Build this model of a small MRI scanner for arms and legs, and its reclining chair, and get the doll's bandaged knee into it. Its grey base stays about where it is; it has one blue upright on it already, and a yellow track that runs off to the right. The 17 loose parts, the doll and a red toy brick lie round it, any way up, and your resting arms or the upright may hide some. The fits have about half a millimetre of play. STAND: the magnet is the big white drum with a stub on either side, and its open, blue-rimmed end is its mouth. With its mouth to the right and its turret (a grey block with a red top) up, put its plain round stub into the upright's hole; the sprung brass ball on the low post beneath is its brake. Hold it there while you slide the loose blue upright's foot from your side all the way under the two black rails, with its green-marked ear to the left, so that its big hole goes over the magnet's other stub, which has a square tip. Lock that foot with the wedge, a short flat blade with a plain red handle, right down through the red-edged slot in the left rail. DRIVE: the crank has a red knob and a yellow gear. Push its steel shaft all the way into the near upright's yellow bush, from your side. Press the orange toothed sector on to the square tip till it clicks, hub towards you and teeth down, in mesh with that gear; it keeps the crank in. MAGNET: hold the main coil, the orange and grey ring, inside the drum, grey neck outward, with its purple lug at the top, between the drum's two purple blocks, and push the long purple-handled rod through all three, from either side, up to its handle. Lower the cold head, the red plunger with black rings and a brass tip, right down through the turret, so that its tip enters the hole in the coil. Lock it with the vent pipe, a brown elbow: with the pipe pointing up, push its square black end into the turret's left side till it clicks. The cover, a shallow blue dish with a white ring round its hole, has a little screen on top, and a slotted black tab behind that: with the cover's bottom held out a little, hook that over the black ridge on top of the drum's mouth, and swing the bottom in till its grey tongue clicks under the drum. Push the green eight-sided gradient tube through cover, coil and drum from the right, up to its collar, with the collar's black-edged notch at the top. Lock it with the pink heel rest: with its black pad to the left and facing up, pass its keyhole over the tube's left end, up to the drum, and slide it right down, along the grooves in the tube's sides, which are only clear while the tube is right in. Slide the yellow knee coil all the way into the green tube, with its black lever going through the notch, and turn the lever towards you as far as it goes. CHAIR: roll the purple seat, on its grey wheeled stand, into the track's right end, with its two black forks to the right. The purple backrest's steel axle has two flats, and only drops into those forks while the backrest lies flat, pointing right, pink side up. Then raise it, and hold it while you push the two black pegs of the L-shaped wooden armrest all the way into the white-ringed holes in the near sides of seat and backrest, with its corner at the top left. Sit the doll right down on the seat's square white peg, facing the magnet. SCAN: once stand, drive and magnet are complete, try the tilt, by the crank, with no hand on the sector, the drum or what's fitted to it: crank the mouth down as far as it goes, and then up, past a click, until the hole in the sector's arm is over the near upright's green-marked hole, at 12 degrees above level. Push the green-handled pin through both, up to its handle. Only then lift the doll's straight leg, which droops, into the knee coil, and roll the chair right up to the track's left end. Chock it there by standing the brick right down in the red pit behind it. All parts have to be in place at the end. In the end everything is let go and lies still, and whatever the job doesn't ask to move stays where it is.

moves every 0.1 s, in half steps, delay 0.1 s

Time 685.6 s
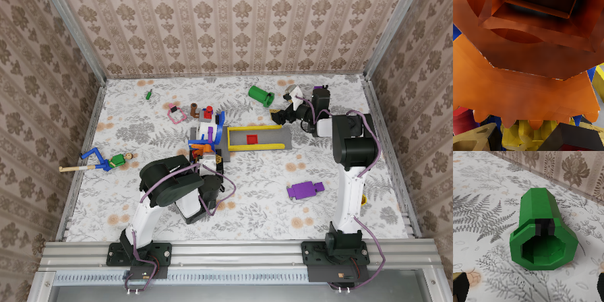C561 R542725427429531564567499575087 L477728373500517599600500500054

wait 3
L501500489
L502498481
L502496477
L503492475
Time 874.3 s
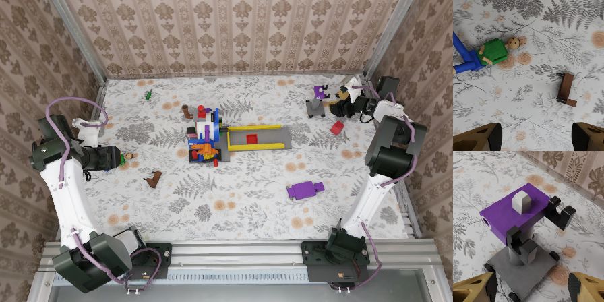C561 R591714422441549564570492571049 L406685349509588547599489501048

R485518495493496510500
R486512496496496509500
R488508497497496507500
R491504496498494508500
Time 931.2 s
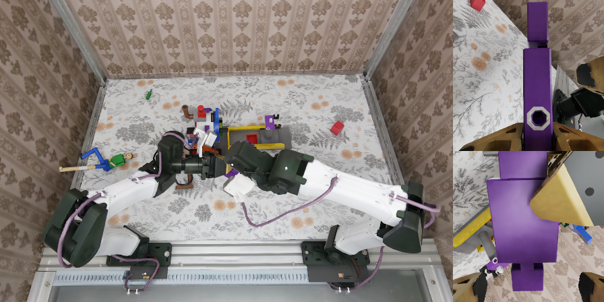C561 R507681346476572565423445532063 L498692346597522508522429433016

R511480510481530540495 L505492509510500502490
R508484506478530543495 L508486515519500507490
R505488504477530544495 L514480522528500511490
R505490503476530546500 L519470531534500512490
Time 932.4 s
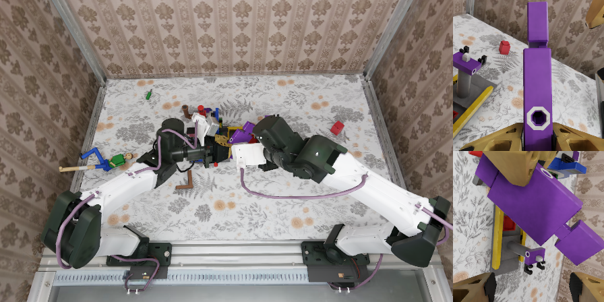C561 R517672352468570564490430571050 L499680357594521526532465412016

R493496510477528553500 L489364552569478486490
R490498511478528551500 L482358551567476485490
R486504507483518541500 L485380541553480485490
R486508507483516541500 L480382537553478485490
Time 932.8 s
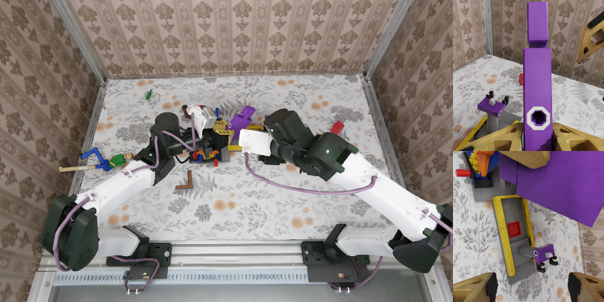C561 R519669354464568564518437576048 L498668362593510536537488408016

R488510507482518542500 L478378536553476485490
R489512508484514534500 L481390531546480487490
R488508507485514537494 L475374530551476486490
R489508510483516541494 L469366527553474485490
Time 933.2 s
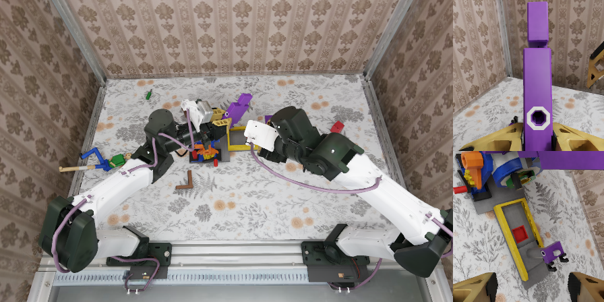C561 R520669355461566564535446576047 L496659366590501543543503410016

R488510507486512535500 L471380524546476487490
R489508510485514537500 L467372522547474485490
R487508509485514541500 L464370520550472484490
R489510510485512537500 L466380519544476486490
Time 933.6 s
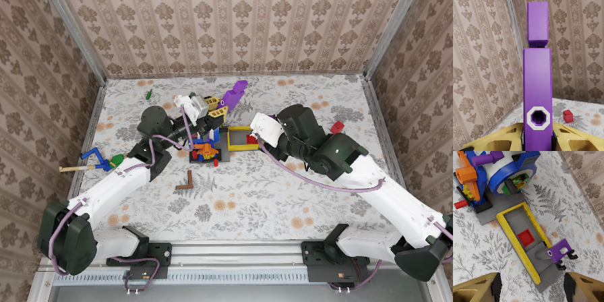C561 R522668356459564565551457575043 L494648368586490549550518415016

R489508510486512538500 L459372516545472484490
R487504509486512538500 L459372512545472484490
R487506509486512538500 L458374509543472483490
R485506508491506529500 L464394505534478485490
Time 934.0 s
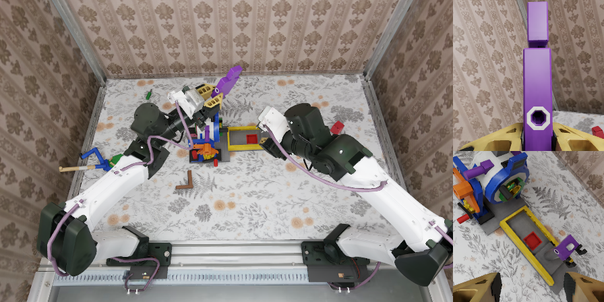C561 R524668357456562565565472570043 L490636371581478555559531426016

R483508508492504527500 L464404505531480486490
R484510506492502523500 L467412504527480486490
R486510507492502523500 L467412504526482488490
R486508507494500522500 L469414501524482487490
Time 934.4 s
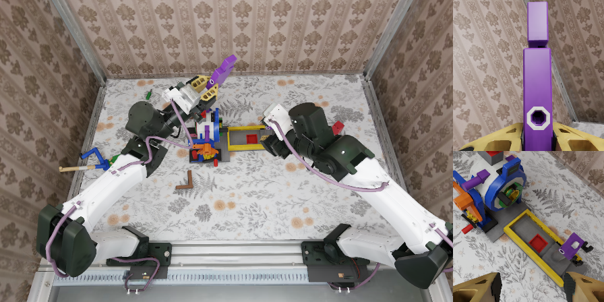C561 R524668358455560565570479568043 L488631371577473557564536432016

R484508506495500520500 L470418499524484487490
R484508506496498518500 L471424500521484488490
R484508506497498516500 L473428501519486487490
R486510507497498516500 L471426500519486487490
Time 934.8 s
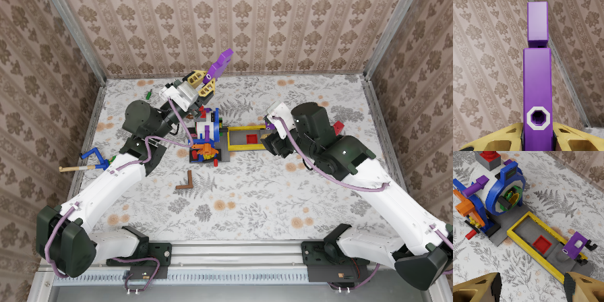C561 R525668359453559566574486566043 L486626372574468559567539437016

R487510505498498514500 L471428500519486487490
R485508504498496513500 L474432499517488488490
R485508504499496511500 L477438498515490487490
R482508505499494511500 L479442497514492489490
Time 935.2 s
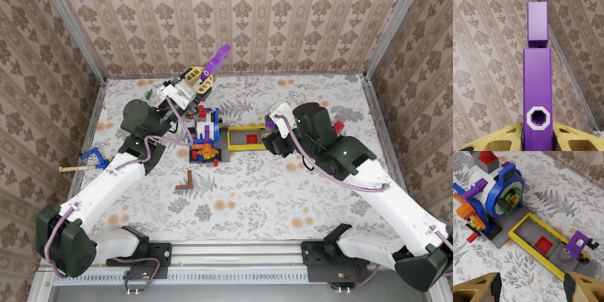C561 R525668359453559566575488565043 L485624372573466560568541439016

R484510506498494508500 L479446497512492488490
R487506505499494506500 L481448498512492488490
R489502504500496504500 L481448498511492490490
R492502503 L484454497511494490490
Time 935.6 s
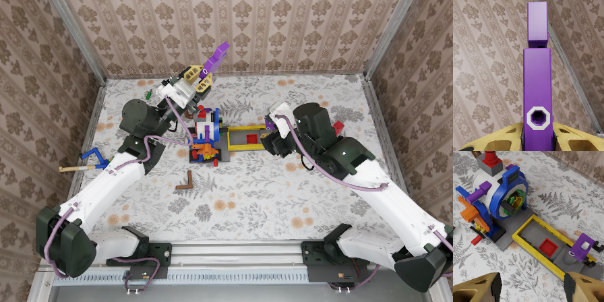C561 R524669359450557565575491566043 L485622372571464560570541441016

R495504502 L487472498507496494490
R499504502 L494490499
R499506502
R499508502
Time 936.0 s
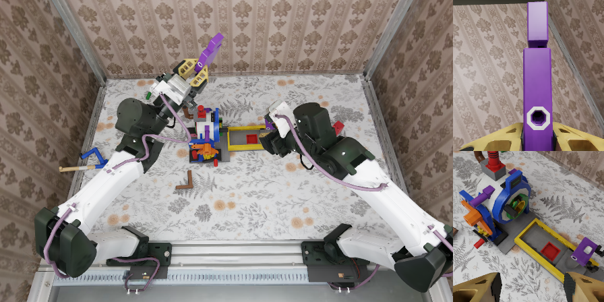C561 R523668359448556565574492566043 L483617372569459560573541445016

R499506502
R500506500
hold
hold
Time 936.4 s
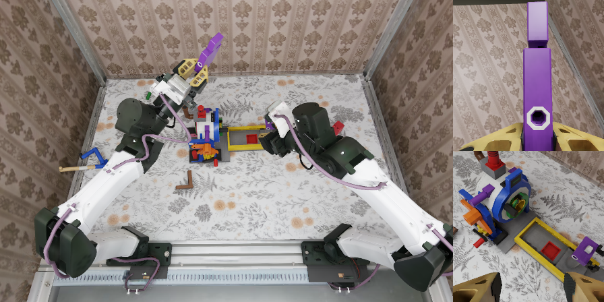C561 R523669359449557564574492567043 L483617372568458560573541445016

L502504501
L504504502
L504504502
L504506502
L504506502
L504508502
R505502503496506509500 L489480504505490498490
R510500507491512520500 L474450503514482493490
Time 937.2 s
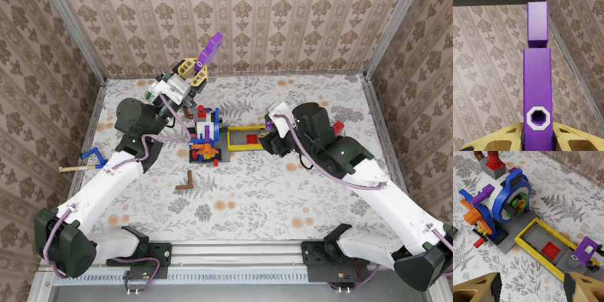C561 R523669359449557564574492566043 L483616372568458560573541445016

R510498507488514525500 L468436502520478492490
R511486510489516532500 L459426503522472491490
R507478508491516538500 L453424506522468491490
R506476507494516537500 L452426508520466490490
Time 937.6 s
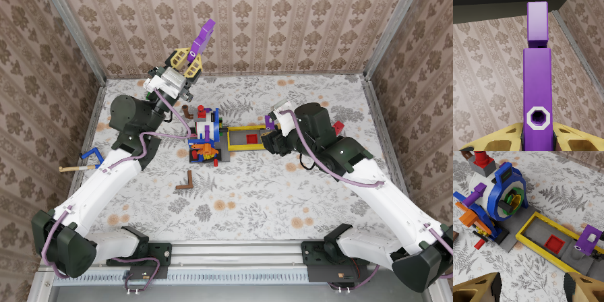C561 R525672361450558564580504560043 L479607372561451562579543456016

R506472505492516540500 L452426522516460490490
R507470508490518544500 L454432536511456492490
R506472507494514537500 L468458540503464495490
R504472506494512537500 L499510572486468507490
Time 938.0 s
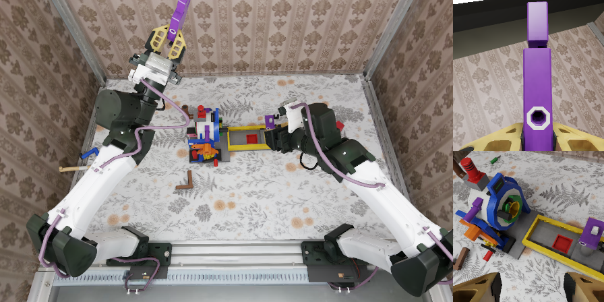C561 R527673362448555565584522549043 L470590370546439564588541476016

R504472506495512539500 L527558601473470516490
R506472505495512538500 L540574612466472521490
R506472505494512537500 L552594604466480526490
R505470504496510536500 L560596584469486527490
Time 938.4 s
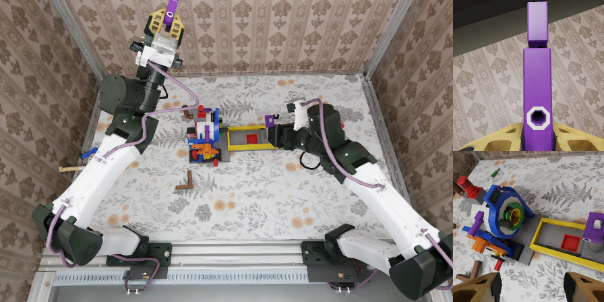C561 R529673364446552566584537540043 L470591380537444574589543488016

R505470504496510536500 L563596572473490529490
R504472502497508530500 L555576557480494524490
R503470504497508530500 L556580549482496525490
R505472504498508532500 L561584544484498525490
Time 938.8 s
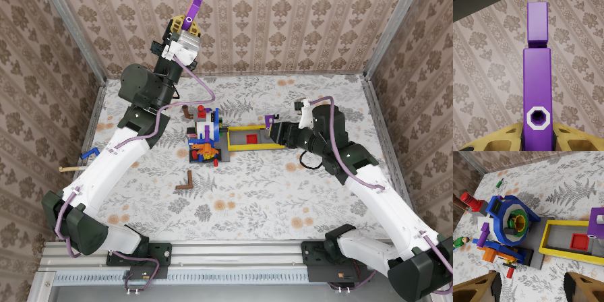C561 R530673365444548567580551531043 L476601389539458582585552487016

R506476505495510533500 L570590544484500528490
R505476503498506528500 L563582541486502524490
R503472504500506529500 L563588539487502527490
R505472504499506530500 L564590533489504528490
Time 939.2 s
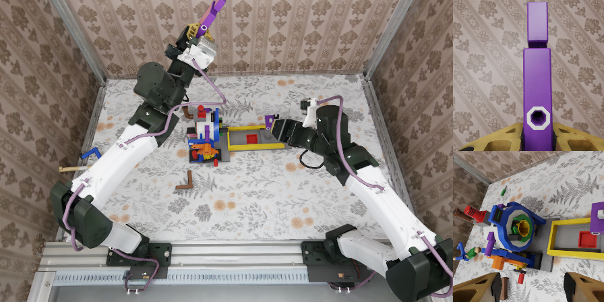C561 R532674366442545568574563522043 L484611394543468585578561484016

R506476505497508534500 L573598528490506531490
R505472504500506529500 L563590526490506526490
R504472502500506529500 L567602523491506529490
R505472504499506530500 L570612520489508532490
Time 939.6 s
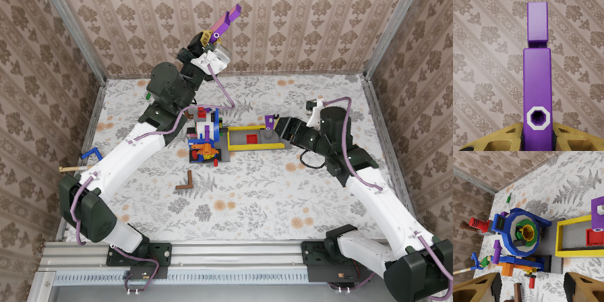C561 R533675367441542569568572514043 L489617396546474585571568482016

R509476504498506532500 L577624519490510535490
R507476503499504526500 L571616518490510531490
R505474503500504529500 L568624515489510532490
R503472504499504530500 L569624508493512534490
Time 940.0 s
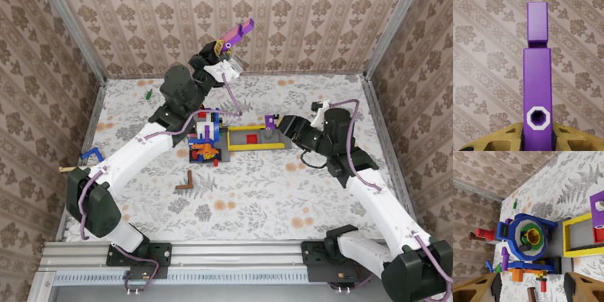C561 R535676369440539570559580506043 L496627397550481585562576480016

R506478505498506532500 L576628503494514537490
R505476504501504527500 L570616502494514531490
R505476504500504529500 L570618498494516531490
R506478505499504530500 L570618491496518531490
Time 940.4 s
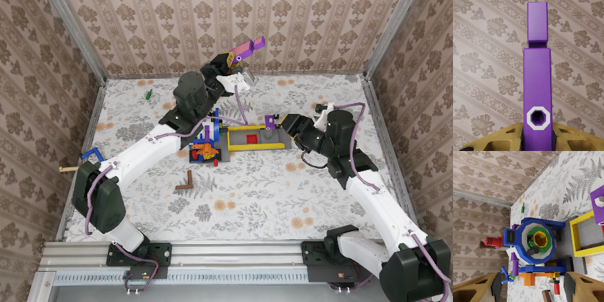C561 R536677370438535571547588498043 L503639398554491584550584477016

R508482506496504531500 L575624487498522532490
R505480504499502526500 L567610485498520528490
R504480506499502526500 L566610483500520529490
R504486506498502528500 L564606477502522528490
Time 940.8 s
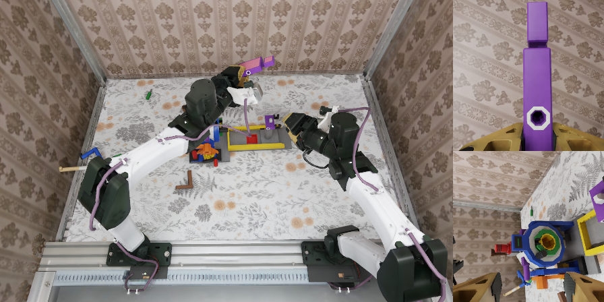C561 R537677371437531572536593491043 L509650397559499581538589473016

R509494509494504531500 L568614473503524530490
R506494507497502525500 L562604476504522524490
R505492509496502527500 L560606471504522524490
R505490509496500527500 L557600469507522523490
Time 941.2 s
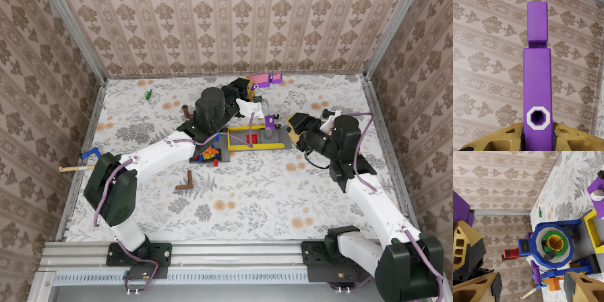C561 R539679372437527572524596485043 L514661394563507577523593472016

R506494510496502527500 L556594467507524523490
R505494509496500522500 L553588468506522520490
R502488505501498516500 L541572473505520513490
R502486505502498514500 L536566475504518511490
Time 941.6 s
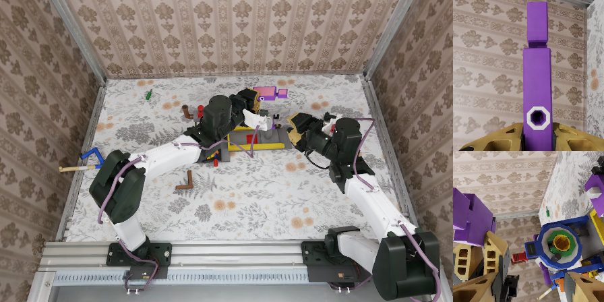C561 R540681373435524573511597478043 L520671391567513573510596473016

R503488504503498512500 L534562476502516510490
R503492504501498512500 L536564475502516510490
R501494503502498510500 L534566474500516509490
R501492503503498508500 L534566476500516509490
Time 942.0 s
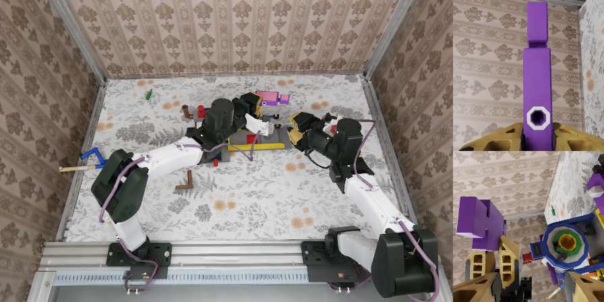C561 R541681374435521573505597476043 L521673389569514571506597475016

R501492503504498506500 L531564477498516508490
R503492504504498506500 L531560477499516506490
R503494504504498506500 L529560476499516506490
R502494501502498505500 L529558476499514506490
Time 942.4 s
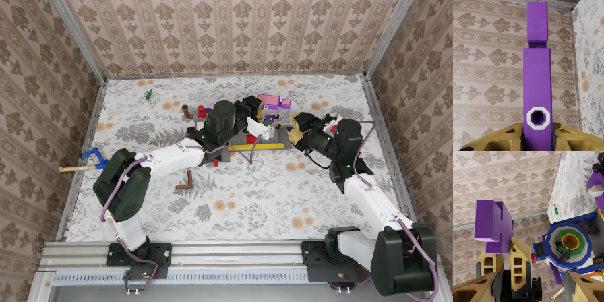C561 R541681374434520573503597475043 L522676389570516570502597475016

R500492500 L527554480498512504490
R500490500 L525548481498512504490
R500490500506498501500 L522546482499512502490
R500490500506498501500 L521546483497510501490
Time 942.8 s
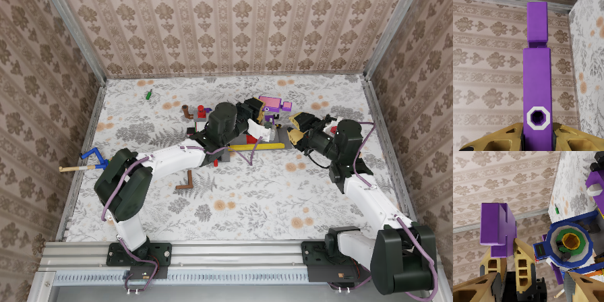C561 R541681374434520573501597475043 L523677388570517569501597476016

R500492500 L521546483497510501490
R500496500 L519540487497510501490
L513522491498508499490
L506500496
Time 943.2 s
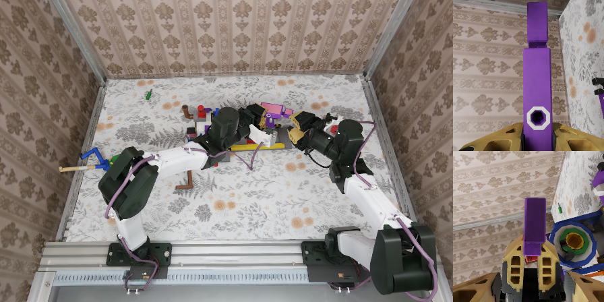C561 R541680374434518573501597477043 L525684386572519566498597474016

L501488498
L500492500
L497496501
hold
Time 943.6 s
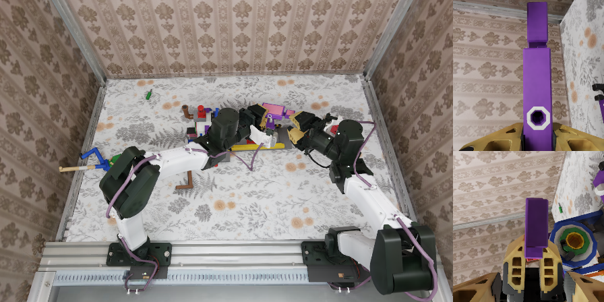C561 R541680374433518573501597477043 L526683386574517565499597475016

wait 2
R493504510499496502500
R485510517500492504500
R477508525500492504500
R470496526503494504500
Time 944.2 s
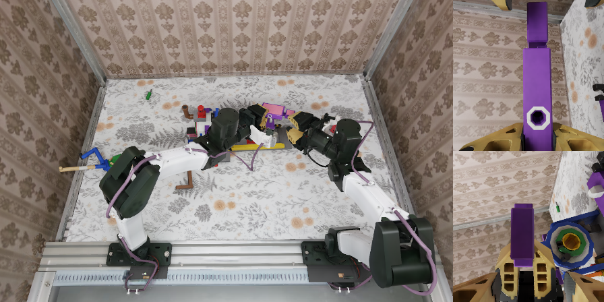C561 R540684376432519571501597474043 L526683386574517565499597475016

R474482518507496503500
R473472520508498502500
R477468525510500502500
R478468527510502502500
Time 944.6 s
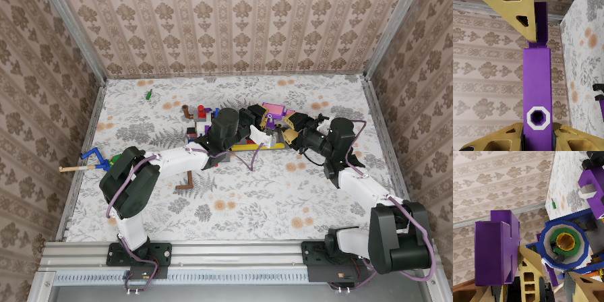C561 R537687377430520569501596473043 L526683386574517565499597475016

R484468525510504502500
R482468525508504502500 L503500495
R481466526508504502500 L505498494
R478466527508502502500 L506498492
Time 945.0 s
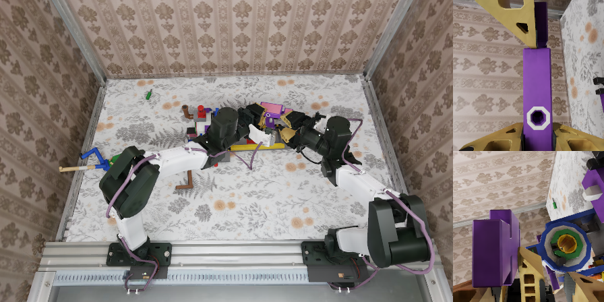C561 R536687379430520569500596473043 L524683387572518567499597475016

R478468527508502502500 L510498489
R481468522508502502500 L513498486500506500490
R484466519508502502500 L515496483500508500490
R486466515508502502500 L518496482500510500490
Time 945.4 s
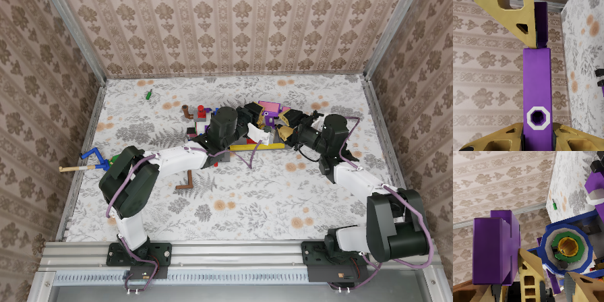C561 R535688381430520569501596473043 L523684389570518569500597475016

R486464515508502502500 L518496482501510498490
R486466515508502502500 L516496481500510500490
R486466515508502502500 L516496481500508500490
R487466514508502502500 L518496482500510500490
R487466514510502502500 L518496482500510500490
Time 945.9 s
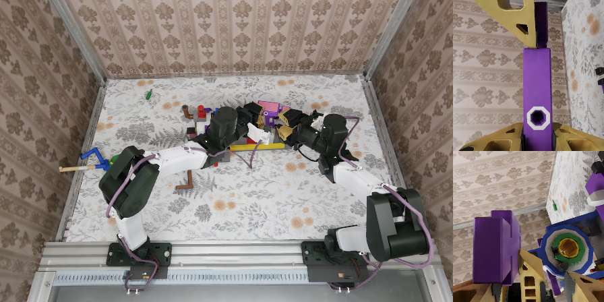C561 R534688381430520569501596473043 L523684389569518569500597474016

R488466512510500502500 L518496480502510501490
R488466512510500502500 L518496480500510500490
R488466512510500502500 L518496480500512500490
R488466512510500502500 L518496480502512501490
R488466512510500502500 L518496480500512500490
R488466512510500502500 L518496480500512500490
R488466512510500502500 L518496480500512500490
R488466512510500502500 L518496480500512500490
R506462496508500502500 L518496480500512500490
R521460483508502502500 L518496480500512500490
R530458474508502502500 L518496480502512501490
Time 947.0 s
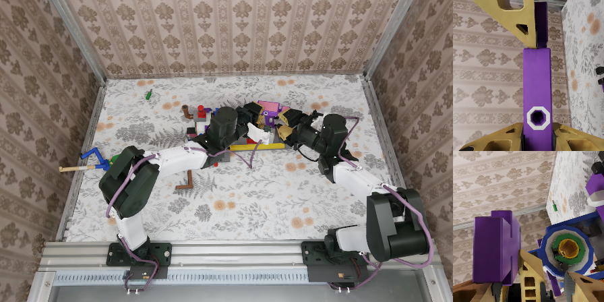C561 R534687381431520569501596473043 L523684389570518569500597474016

R532462471508500502500 L515496483502510501490
R524482467 L496496503
R521506466 L465496541504482502490
R517508468 L460498547504478502490
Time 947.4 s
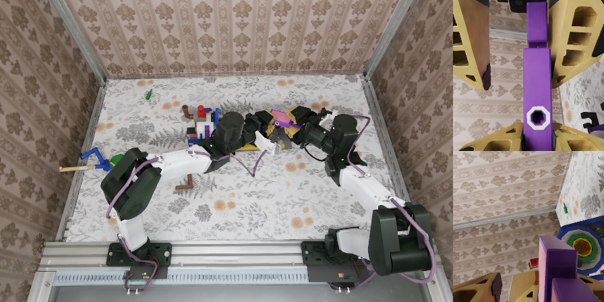C561 R539680379432515572499598478043 L531683379580518557497596473016

R515508467 L462496544504478502490
R515510469 L472496531504482502490
R514514471495498497500 L484496519502486501490
R514514471495498497500 L490496511502490501490
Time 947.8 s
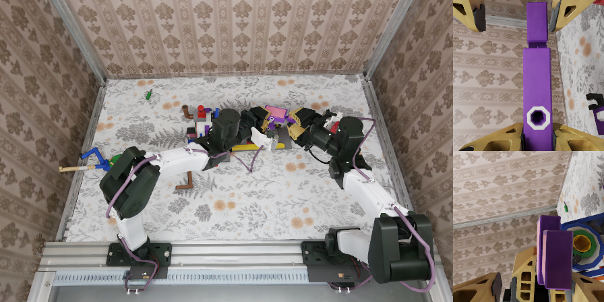C561 R541679377432514572498598479043 L527684384576518562498597474016

R510512474495496496500 L495496506
R508512477495496496500 L497496501
R504514482495496496500
R501514483 L502496496
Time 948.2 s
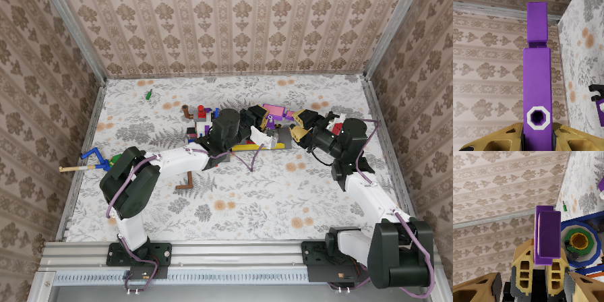C561 R543680375432515571498598478043 L526684385574519565498597475016

R501510483 L504496497
R502510486 L502496496
R502508487 L502496496
R502510492 L501496498
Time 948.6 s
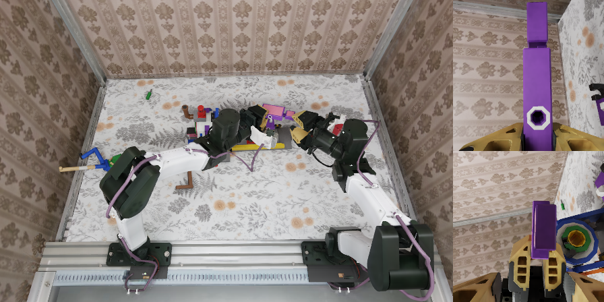C561 R543680374431516571500597478043 L526683385573519565498597475016

R500508496
R501504498
hold
hold
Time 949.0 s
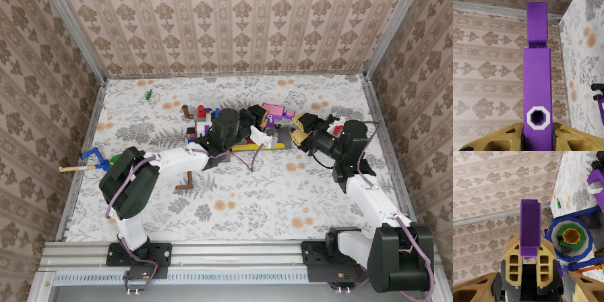C561 R543681373431518570500597476043 L526683385573518565498597475016

hold
R491498505
R484500510501498503500
R478500514
R476502522501498503500
R477500525
R480494528
